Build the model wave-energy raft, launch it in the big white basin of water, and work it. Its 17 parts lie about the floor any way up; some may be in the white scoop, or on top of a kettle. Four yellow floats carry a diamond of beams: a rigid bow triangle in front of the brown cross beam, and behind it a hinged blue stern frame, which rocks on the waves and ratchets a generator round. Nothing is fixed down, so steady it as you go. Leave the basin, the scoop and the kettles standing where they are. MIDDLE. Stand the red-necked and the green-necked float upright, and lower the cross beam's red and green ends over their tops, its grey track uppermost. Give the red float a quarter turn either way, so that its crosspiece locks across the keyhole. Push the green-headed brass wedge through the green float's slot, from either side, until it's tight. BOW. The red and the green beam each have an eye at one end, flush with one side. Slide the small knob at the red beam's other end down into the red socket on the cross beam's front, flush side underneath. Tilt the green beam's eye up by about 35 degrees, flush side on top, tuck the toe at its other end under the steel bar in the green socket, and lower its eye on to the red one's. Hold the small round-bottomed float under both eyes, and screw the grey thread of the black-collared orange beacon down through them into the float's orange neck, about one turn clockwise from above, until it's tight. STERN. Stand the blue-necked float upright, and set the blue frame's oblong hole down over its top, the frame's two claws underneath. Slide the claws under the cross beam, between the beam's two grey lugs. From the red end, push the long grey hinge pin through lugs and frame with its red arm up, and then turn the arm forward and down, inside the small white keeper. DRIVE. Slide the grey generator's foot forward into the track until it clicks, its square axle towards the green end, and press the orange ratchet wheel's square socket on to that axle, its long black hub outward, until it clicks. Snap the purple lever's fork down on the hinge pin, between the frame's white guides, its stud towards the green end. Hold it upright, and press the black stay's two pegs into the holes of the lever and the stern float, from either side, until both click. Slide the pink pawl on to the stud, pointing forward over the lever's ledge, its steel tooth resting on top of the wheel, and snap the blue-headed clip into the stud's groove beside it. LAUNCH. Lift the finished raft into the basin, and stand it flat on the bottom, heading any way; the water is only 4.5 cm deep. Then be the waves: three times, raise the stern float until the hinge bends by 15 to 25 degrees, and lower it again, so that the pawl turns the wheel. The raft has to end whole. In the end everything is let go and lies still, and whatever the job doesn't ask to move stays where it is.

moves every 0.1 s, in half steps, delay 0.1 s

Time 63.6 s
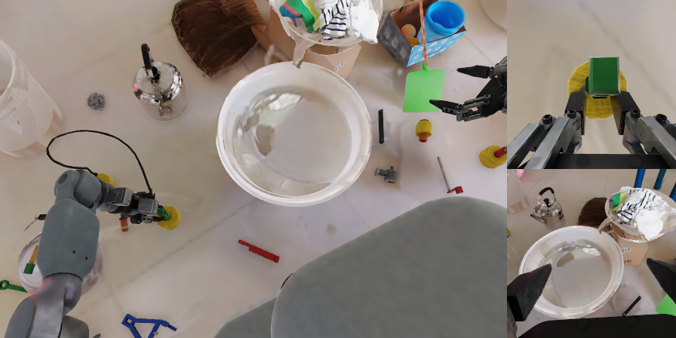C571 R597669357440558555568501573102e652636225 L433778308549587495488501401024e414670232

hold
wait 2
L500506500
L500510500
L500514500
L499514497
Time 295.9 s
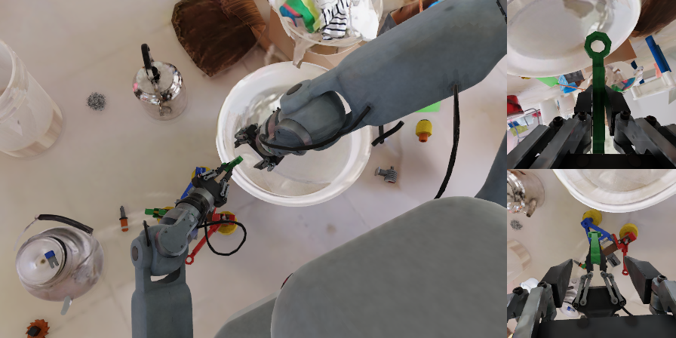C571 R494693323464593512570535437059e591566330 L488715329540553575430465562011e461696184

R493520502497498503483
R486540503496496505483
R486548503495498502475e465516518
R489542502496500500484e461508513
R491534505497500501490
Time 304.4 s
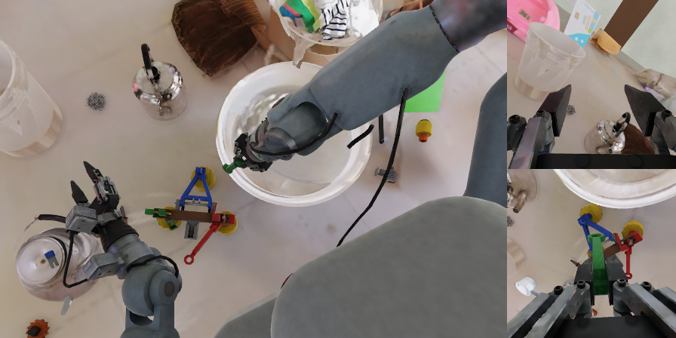C571 R488708324461592509570535438012e577572335 L404686314440509579569456558058e456683163

L494534493468510550500e477476482
L497536492469510546500e479476483
L500538494471512540500e481478484
L498536493473510537500e482480486
L498532493477508532500e485482490
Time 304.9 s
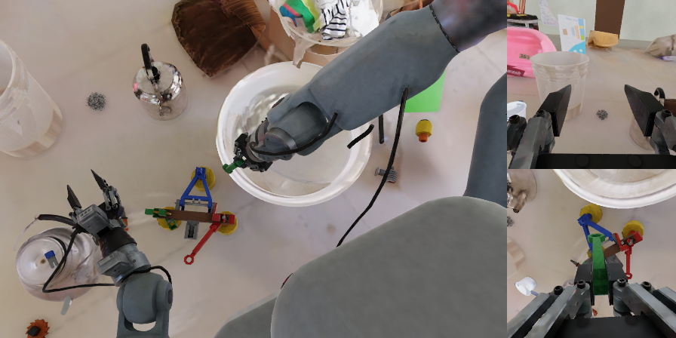C571 R488708324461592509570535438012e577572335 L403692312444506583583502556058e451678160

L500526494482508525500e488486491
L502522494486506518500e492488493
L498516495491502512500e493494495
L499510497e496498499
L501506498
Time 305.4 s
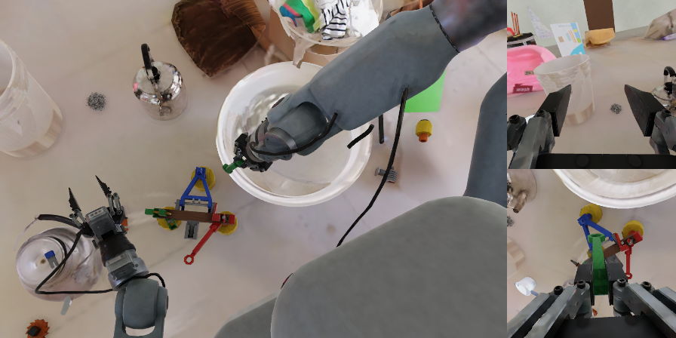C571 R488708324461592509570535438012e577572335 L403695312447506584583519552058e448675158

L501504498
L501504498
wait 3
L500500500e500500500
L498494499499500504500e498498499
L494484498500502511500e495494496
L493472495500502517500e494490493
L491466494498504521500e493488491
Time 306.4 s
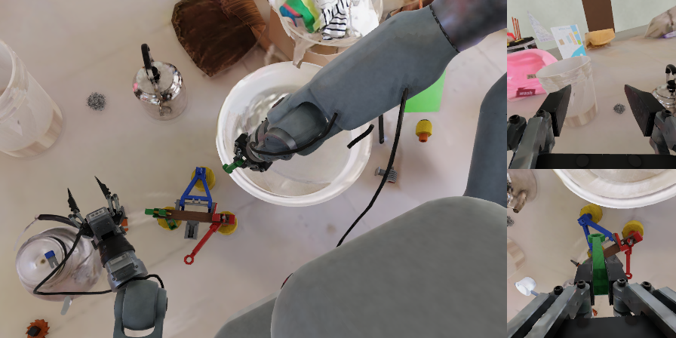C571 R488708324461592509570535438012e577572335 L402693311447503585582526550058e447674157

L491458494496504526500e492484488
L494450493496504533500e490482487
L498446493497506535500e488480487
L502442494495508539500e486476486
L508438497496510543500e486474486
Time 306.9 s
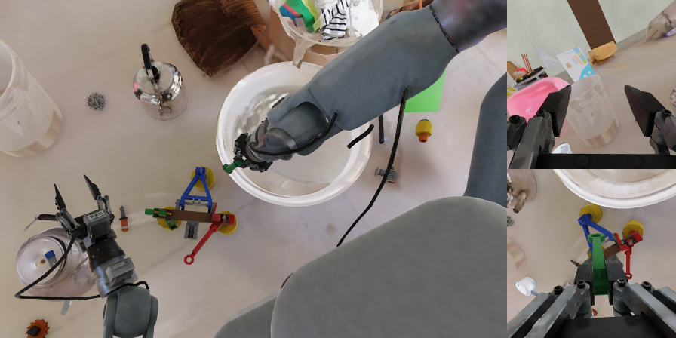C571 R488708324461592509570535438012e577572335 L402681309452491587573552545058e445669154

L516436498494510547500e484472485
L522438498494510549500e482470485
L530440499492512553500e482468486
L539444500492514555500e482466486
L547446501493516557500e479464488
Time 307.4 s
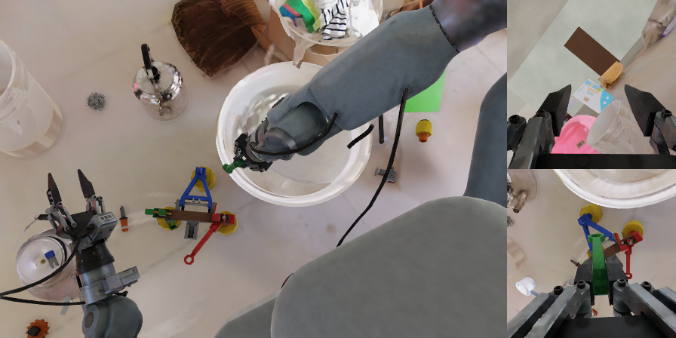C571 R488708324461592509570535438012e577572335 L409665309469478593544583534058e440662151

L555452502492516559500e478462489
L561462504491516561500e478462489
L566470502490518563500e478462491
L568480501490520563500e477460493
L571490500490520565500e476460495
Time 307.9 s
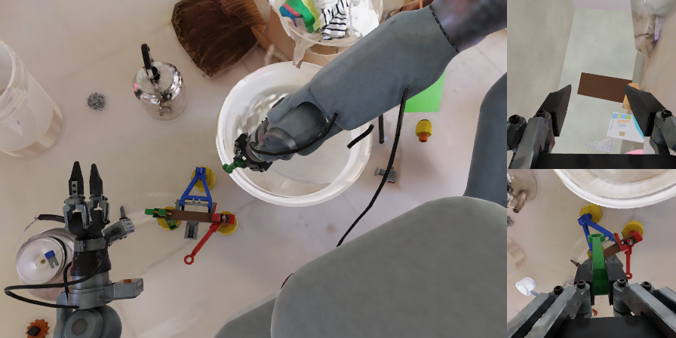C571 R488708324461592509570535438012e577572335 L426656310499477597495597523058e434652149

L572500498490520565500e475460497
L571510495490522565500e475460499
L569518495490522565500e476462501
L563526492492522564500e475462503
L560532489495522562500e474464505
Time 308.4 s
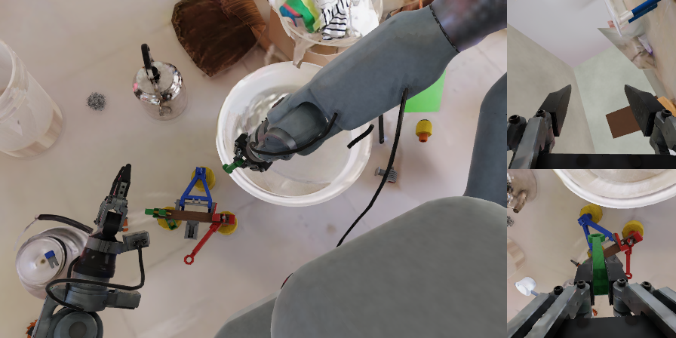C571 R488708324461592509570535438012e577572335 L445660309527494596444580521058e428642148

L550536487493522562500e476464508
L544538487493522562500e476466508
L537540487496522561500e477468510
L529542486497522557500e476470512
L523542485498522555500e478472513
